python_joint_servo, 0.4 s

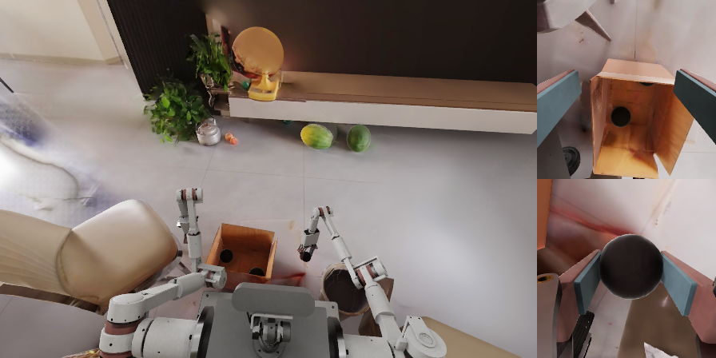R joints 152 -88 -128 -36 42 105 -6, 524 -188 166, -27 3 -96, 42 -89 -15, 50. L joints -124 -107 92 -112 26 145 -80, 458 379 412, -1 3 -100, 100 2 0, 78. Camera -102 10 1478, 67 3 -74, 7 -100 3
right.servo_j([2.650, -1.529, -2.243, -0.631, 0.728, 1.837, -0.099])
right.gripper.move(0.050)
left.servo_j([-2.156, -1.870, 1.599, -1.955, 0.459, 2.524, -1.400])
left.gripper.move(0.078)

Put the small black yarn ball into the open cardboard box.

right.servo_j([2.634, -1.534, -2.076, -0.794, 0.778, 1.919, -0.155])
right.gripper.move(0.008)
left.servo_j([-2.154, -1.873, 1.602, -1.960, 0.462, 2.527, -1.402])
